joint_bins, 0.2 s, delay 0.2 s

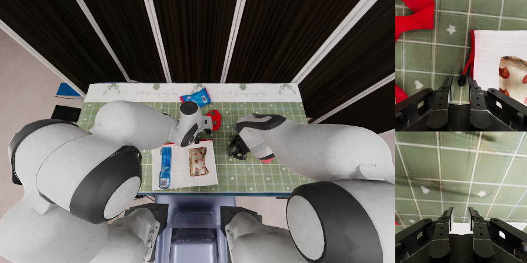R joints 4 7 -5 -153 54 143 -11, 368 -188 47, -6 48 -88, -99 -13 0, 24. L joints -15 23 -13 -135 0 160 11, 450 -5 21, 0 -10 -100, -99 -13 2, 22. Camera 153 -18 855, 37 1 -93, 4 -100 0

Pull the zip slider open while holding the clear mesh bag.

128 128 128 128 128 128 128 73 128 128 128 128 128 128 128 66
